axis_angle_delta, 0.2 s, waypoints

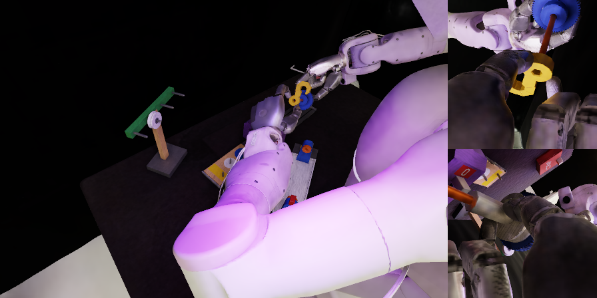R 410 -97 194, -17 62 -77, -97 -24 1, 14, tips -52 -84 193, -48 -103 193, -28 -77 100, -9 -79 93, 10 -87 83. L 382 21 255, 15 -92 -37, 91 -2 41, 25, tips -48 80 195, -48 114 196, -23 75 103, -3 77 97, 16 85 87. Camera 59 525 703, 52 -42 -75, -63 -78 -1

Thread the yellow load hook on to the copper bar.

right position: 0.0 0.0 0.0; rotation: 0.70 -0.71 -0.06 0.1; gripper: 0.0; thumb: 0.0 0.0 0.0; index: 0.0 0.0 0.0; little: 0.0 0.0 0.0
left position: 0.0 -0.3 -0.2; gripper: 0.0; index: 0.0 0.0 0.0; little: 0.0 0.0 0.0
